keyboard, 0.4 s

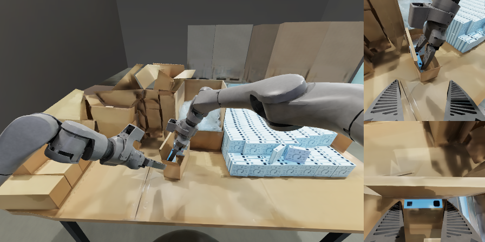R -49 565 596, -38 92 10, 27 0 96, 102. L -123 460 452, 38 74 55, 82 0 -57, 118. Base. Camera 649, 0 51 86, 100 0 0

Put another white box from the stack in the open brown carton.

R> d7 r31 s8 q1
